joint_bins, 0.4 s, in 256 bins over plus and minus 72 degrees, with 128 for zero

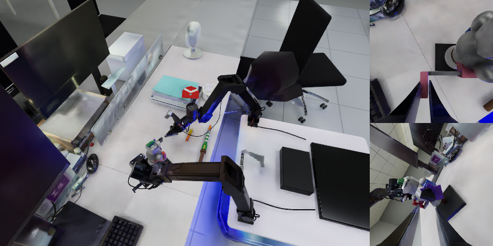R joints 30 125 62 65 -28 60, 446 42 120, 53 85 -1, 42 -27 -87, 31. L joints 5 108 90 -43 18 32, 471 285 124, 44 -29 -85, -52 -85 2, 14. Camera 201 627 1023, 16 -60 -79, -97 -26 0

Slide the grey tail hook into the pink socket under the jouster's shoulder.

128 128 128 128 128 128 86 128 128 128 129 127 127 0
